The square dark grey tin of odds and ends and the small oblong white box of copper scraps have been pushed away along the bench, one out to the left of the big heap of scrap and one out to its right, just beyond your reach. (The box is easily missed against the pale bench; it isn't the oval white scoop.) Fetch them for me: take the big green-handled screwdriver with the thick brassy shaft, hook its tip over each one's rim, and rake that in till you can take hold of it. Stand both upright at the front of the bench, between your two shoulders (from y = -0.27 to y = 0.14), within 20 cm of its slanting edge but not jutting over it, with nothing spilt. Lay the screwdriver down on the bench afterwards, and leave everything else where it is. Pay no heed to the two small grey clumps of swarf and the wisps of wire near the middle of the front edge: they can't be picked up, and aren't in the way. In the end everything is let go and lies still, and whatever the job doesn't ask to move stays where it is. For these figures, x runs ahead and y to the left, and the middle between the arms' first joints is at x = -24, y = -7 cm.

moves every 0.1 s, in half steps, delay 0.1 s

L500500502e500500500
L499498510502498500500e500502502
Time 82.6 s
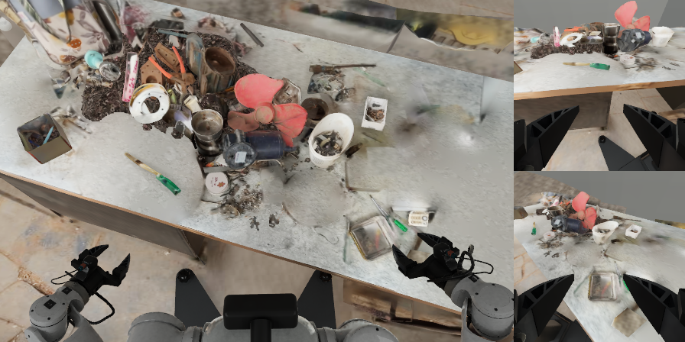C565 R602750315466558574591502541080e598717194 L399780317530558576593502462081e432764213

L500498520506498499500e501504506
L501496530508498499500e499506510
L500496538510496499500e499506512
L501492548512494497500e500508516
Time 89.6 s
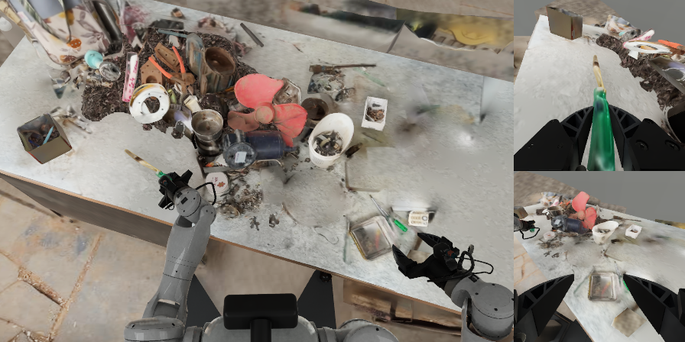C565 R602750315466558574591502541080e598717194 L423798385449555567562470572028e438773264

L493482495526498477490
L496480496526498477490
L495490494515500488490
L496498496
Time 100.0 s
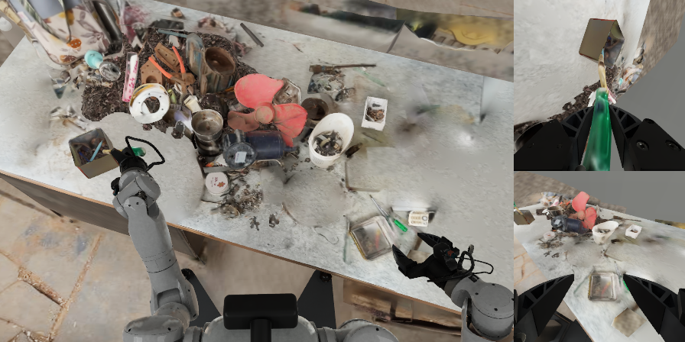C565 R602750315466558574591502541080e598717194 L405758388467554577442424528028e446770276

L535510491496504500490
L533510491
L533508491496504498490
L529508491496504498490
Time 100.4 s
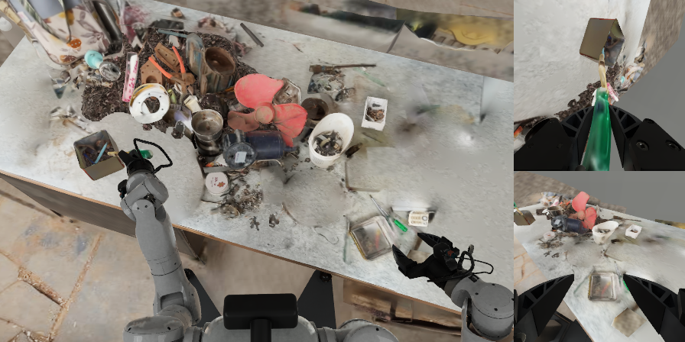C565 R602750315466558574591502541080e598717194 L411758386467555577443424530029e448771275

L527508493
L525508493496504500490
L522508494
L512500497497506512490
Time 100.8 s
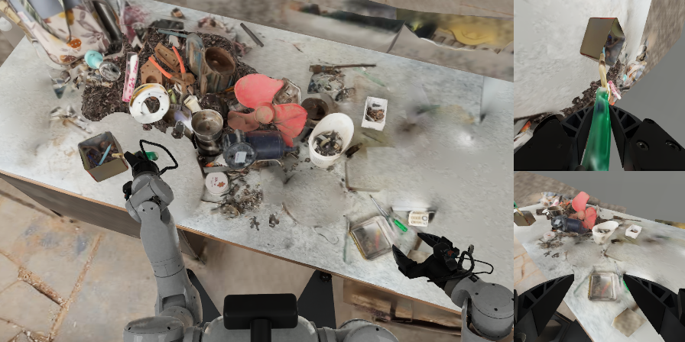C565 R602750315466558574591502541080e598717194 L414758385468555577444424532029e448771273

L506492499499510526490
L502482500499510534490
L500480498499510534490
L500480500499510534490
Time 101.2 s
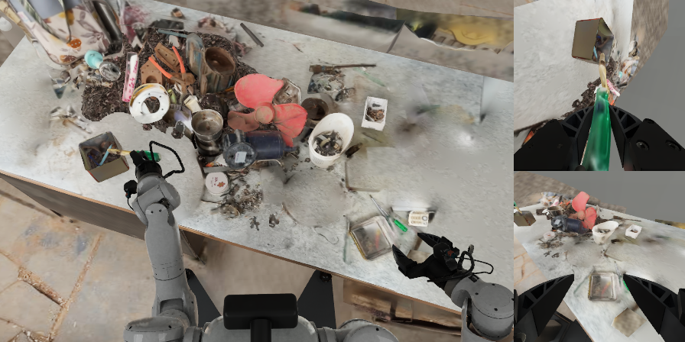C565 R602750315466558574591502541080e598717194 L415756385464550579460415535029e446772271

L498482498499510534490
L500482500499510534490
L500482500500510536490
L502488500500506522490
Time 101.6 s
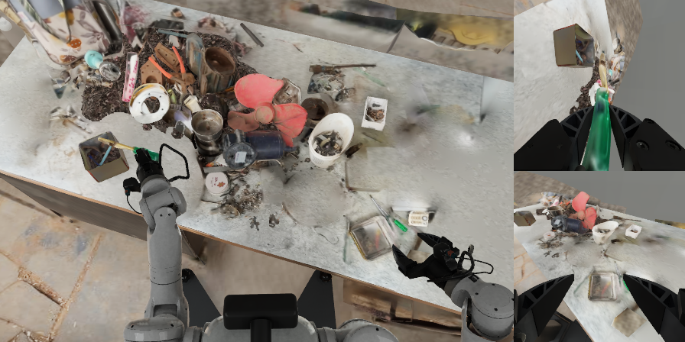C565 R602750315466558574591502541080e598717194 L415752385458539582487408538029e440772268

L500496498499502506490
hold
hold
L498496500
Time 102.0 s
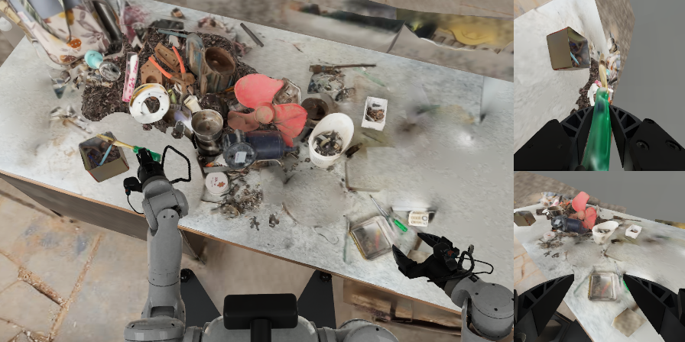C565 R602750315466558574591502541080e598717194 L415752385458539582490408539029e439772267

L498496500
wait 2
L508496503502502502490e500500500
L535490513501508506490e503498506
L575486525499518510490e504496516
L614478537500528516490e507494525
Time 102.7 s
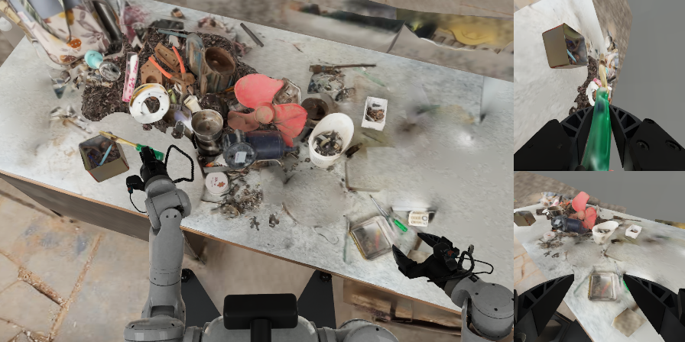C565 R602750315466558574591502541080e598717194 L422750388461537584496408539029e439772269

L644472538500534522490e507492531
L670466536503540526490e510488537
L689464526503544530490e512486541
L700466513503546534490e512484543
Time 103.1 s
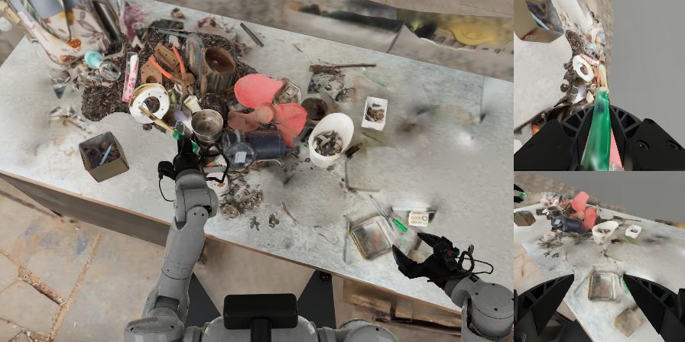C565 R602750315466558574591502541080e598717194 L455744394479531593524410535029e440770275

L707470498506548540490e512482545
L705474482508546543490e512480543
L696482467510544543490e512478543
L680492454512542543490e510478539
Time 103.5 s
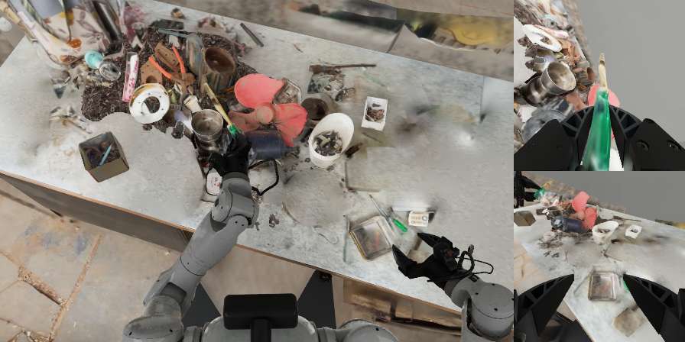C565 R602750315466558574591502541080e598717194 L496739391503524597559421518028e442766283

L662502446512540543490e507478535
L639510444512534541490e509480533
L614512449511528535490e509482529
L588514455511524529490e506484523
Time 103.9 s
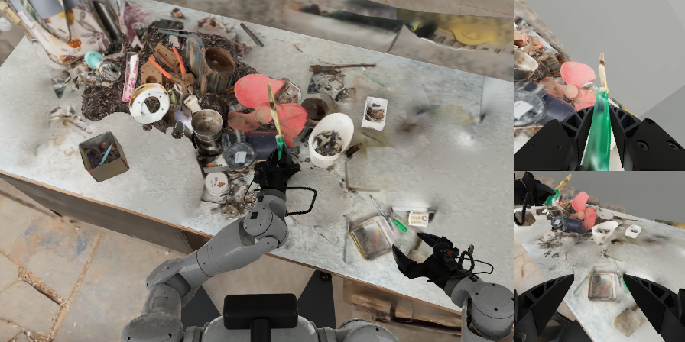C565 R602750315466558574591502541080e598717194 L522741382519520596579439497028e444762289

L563512466508518521490e504488516
L536508478505510514490e503492510
L513502493503502506490e503496506
L504500498
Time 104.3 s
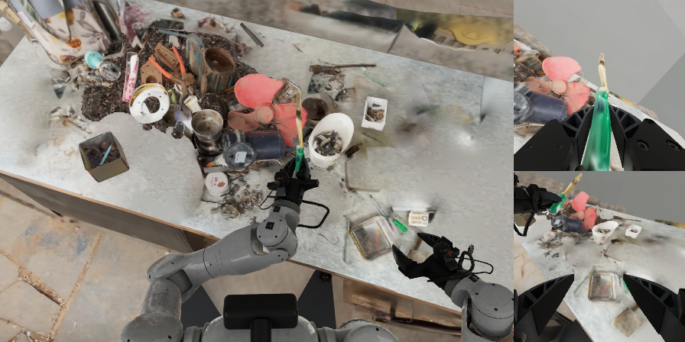C565 R602750315466558574591502541080e598717194 L533743376527518595586451485028e444760292

hold
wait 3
L520514494498504502490e506498503
L566554479489514513490e525490514
L618604454480524526490e551480525
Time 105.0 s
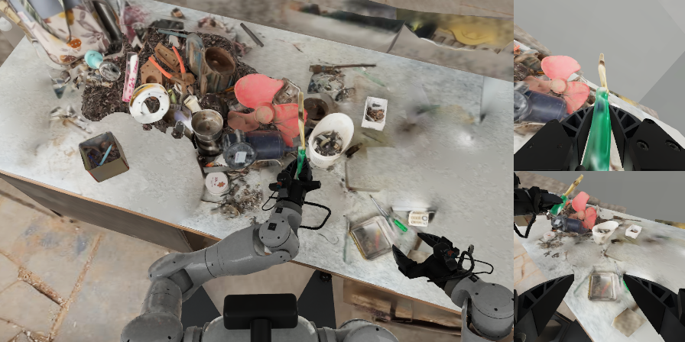C565 R602750315466558574591502541080e598717194 L538748374529523593587454484028e448759294

L644640432475530537490e572470535
L639658418477532549490e582460536
L609656421485530556490e588452534
L573638441494524557490e585448528
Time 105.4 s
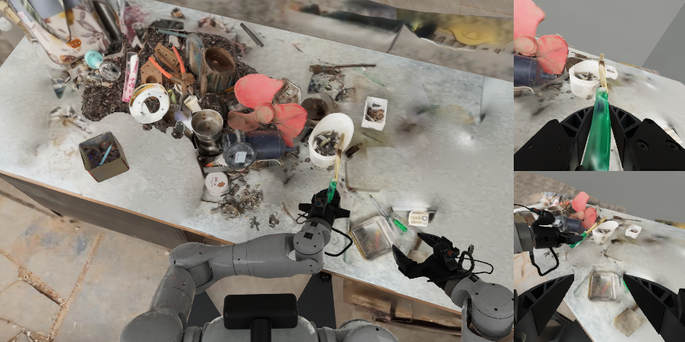C565 R602750315466558574591502541080e598717194 L562777360537546581593475472028e459753299

L535610468501514552490e576450521
L511572491506508542490e561458512
L502536500505504526490e535474507
L498510504503502510490e514488503
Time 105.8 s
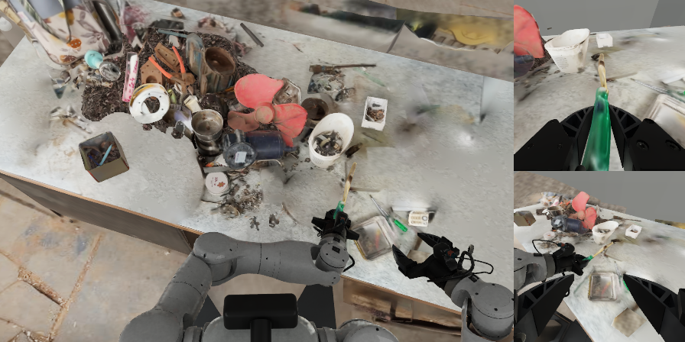C565 R602750315466558574591502541080e598717194 L569798354526558577593507463028e473745303

hold
hold
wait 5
L500512500508500495490
L502524500515500492490
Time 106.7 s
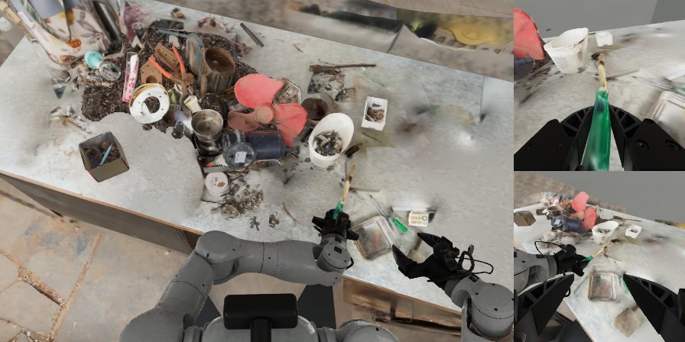C565 R602750315466558574591502541080e598717194 L569798354527556578593508463028e474744303

L498536498515500492490
L500528496513500493490
L499522494506502497490
L502520496
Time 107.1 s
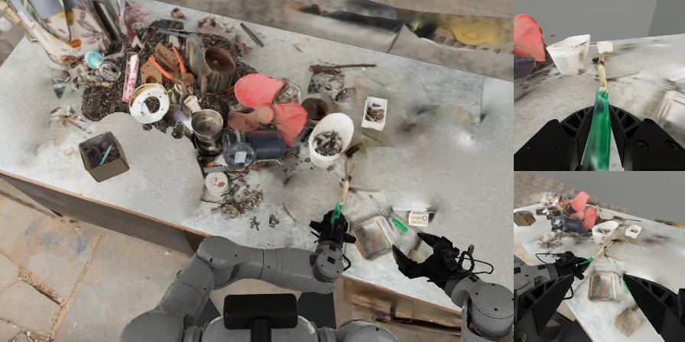C565 R602750315466558574591502541080e598717194 L569803354530546584593506463028e474748300

L500516496498500502523e501514488
L500510496498498502523e501512490
L500506496498498500520
hold
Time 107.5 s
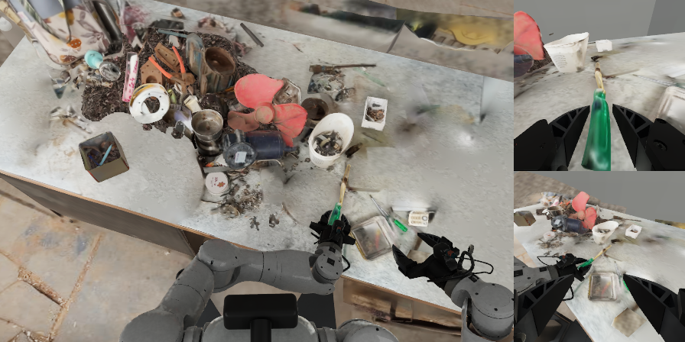C565 R602750315466558574591502541080e598717194 L569804354530546584593507463050e474749299

hold
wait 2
L500490496
L499478492
L497470494
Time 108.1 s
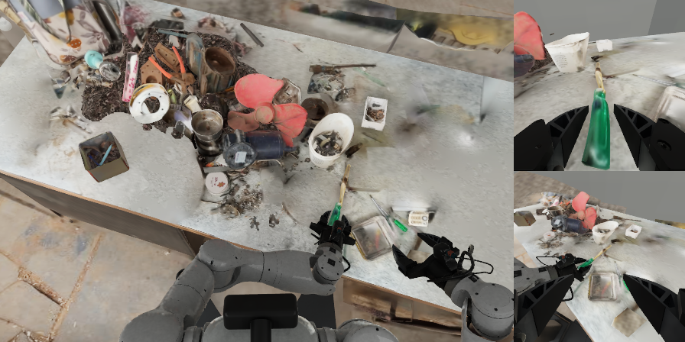C565 R602750315466558574591502541080e598717194 L569803353529546584593507464050e474749300

L496470496
L496470496
L495472494e486504501
L496474496e486506499
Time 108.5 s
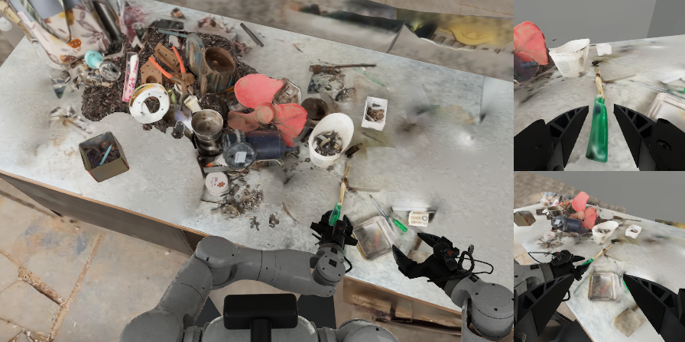C565 R602750315466558574591502541080e598717194 L569796352529546584593507463050e472748301

L496488496
hold
hold
hold
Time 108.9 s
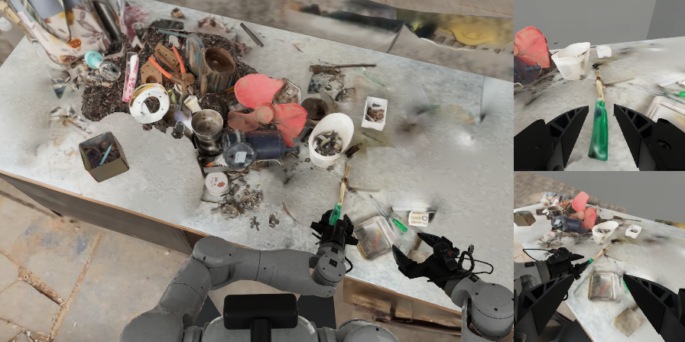C565 R602750315466558574591502541080e598717194 L568795351529546584593507464050e471748301

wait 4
L489500511e491496507
L458496540498494502500e472482523
L413486581498488504500e446460545
L375464617499480506500e421436560
L341436638501474506500e404412566
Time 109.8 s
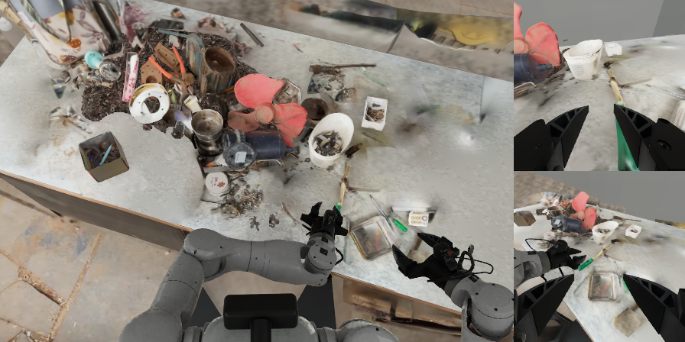C565 R602750315466558574591502541080e598717194 L556794361524550584595508469050e463743307

L323404640500470502500e389392559
L310376631502468498500e380376544
L312354613501468494500e378368524
L321344586503468492500e386370503
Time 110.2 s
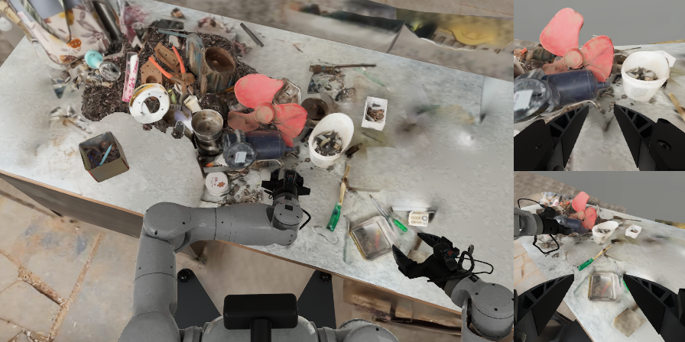C565 R602750315466558574591502541080e598717194 L516774388503553585599507492050e440720316

L345346557505470487500e398382486
L375366532503476488500e415402474
L407394517503482490500e437428472
L444430507503490494500e462456480
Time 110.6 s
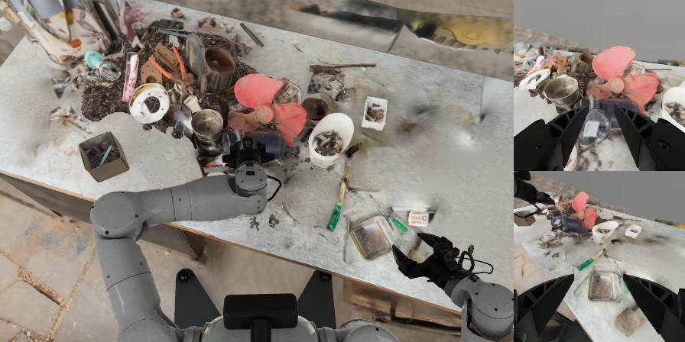C565 R602750315466558574591502541080e598717194 L490749395493553584600499509050e423701314

L478468504e483480492
L496492502
L500500500
hold
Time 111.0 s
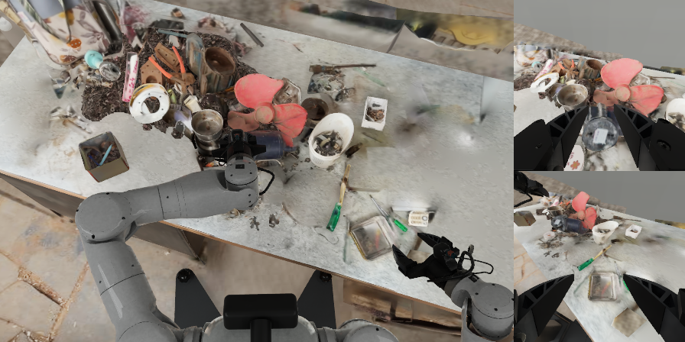C565 R602750315466558574591502541080e598717194 L487745396492552585599498511050e418698312

hold
L491500511500498498500e496504498
L464500540500496496500e485516493
L419506576500492496500e468532485
L363520600496486496500e455546476
L307544601490480497500e447554467
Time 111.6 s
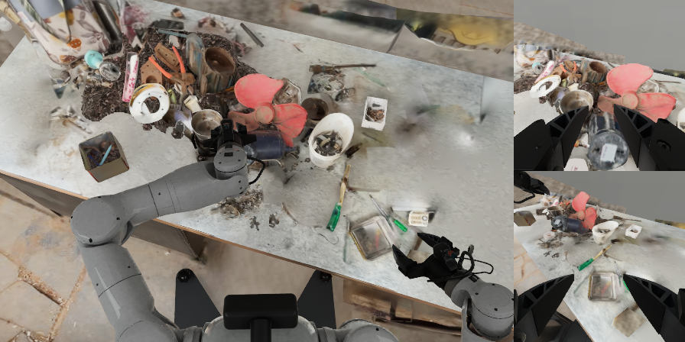C565 R602750315466558574591502541080e598717194 L477745406491553585599496513050e415701310

L257570584483476496500e442556457
L222594551476474496500e441554450
L203610509472470497500e444548445
L214612468471470495500e450540445
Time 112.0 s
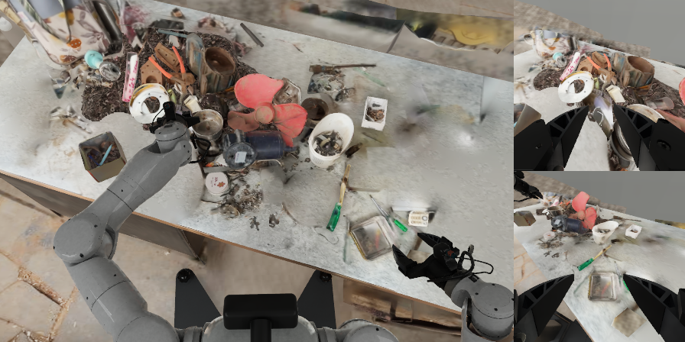C565 R602750315466558574591502541080e598717194 L429758421481563575596497527050e404711302

L251602440473474495500e457530448
L307580432480478496500e468520459
L387550451488486497500e482512476
L456520478494494497500e493506491
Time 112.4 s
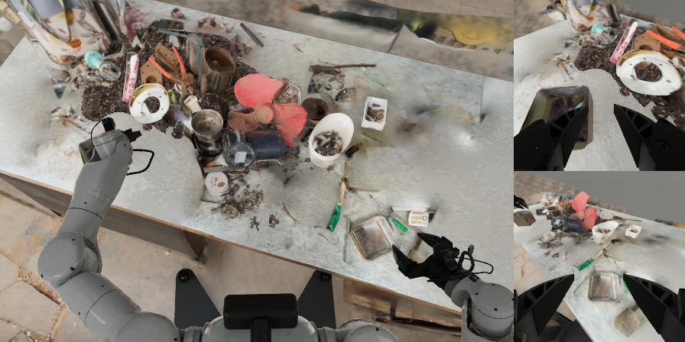C565 R602750315466558574591502541080e598717194 L384776411472575560591500542050e396717293

L492504497
hold
L504502502
hold
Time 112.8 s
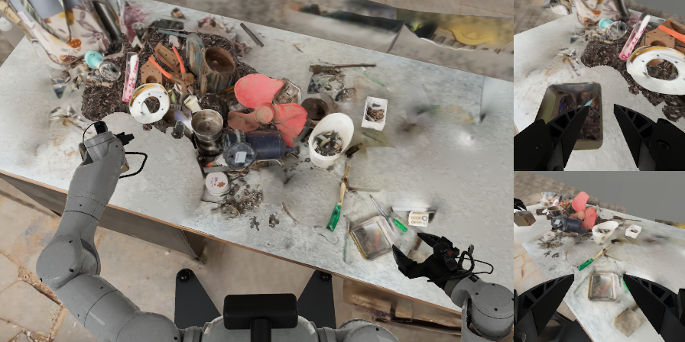C565 R602750315466558574591502541080e598717194 L381778409472577558590500543050e395717292

hold
hold
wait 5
L498512502500500500492
L498524504500500500492
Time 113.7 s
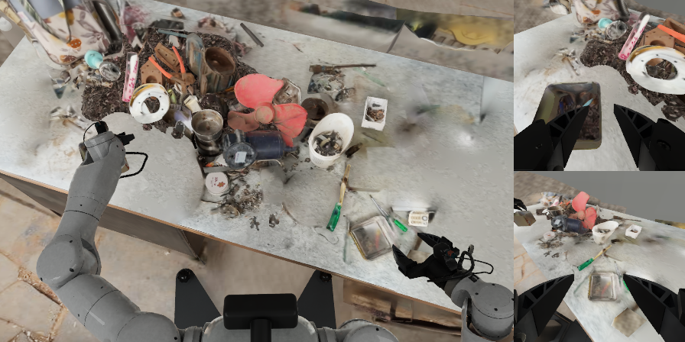C565 R602750315466558574591502541080e598717194 L381778410473577558590499543048e396718292

L498532504500498502495
L498532504
L500530502
L498528502498498500492
